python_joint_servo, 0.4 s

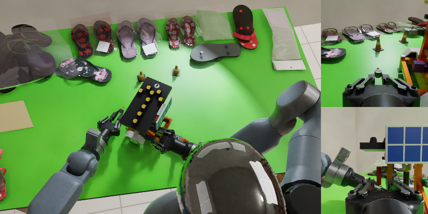R joints -169 -61 71 104 44 46 53, 407 90 133, 61 79 0, 79 -61 0, 25. L joints 50 -36 15 -99 -48 4 -2, 533 160 36, 77 -48 -43, -53 -85 -1, 16. Camera -38 104 1206, 43 -8 -90, -18 -98 0
right.servo_j([-2.942, -1.057, 1.237, 1.823, 0.761, 0.810, 0.920])
right.gripper.move(0.025)
left.servo_j([0.866, -0.622, 0.256, -1.724, -0.838, 0.070, -0.040])
left.gripper.move(0.016)

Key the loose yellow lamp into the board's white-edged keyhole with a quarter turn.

left.servo_j([0.883, -0.625, 0.217, -1.745, -0.826, 0.090, -0.030])
left.gripper.move(0.000)
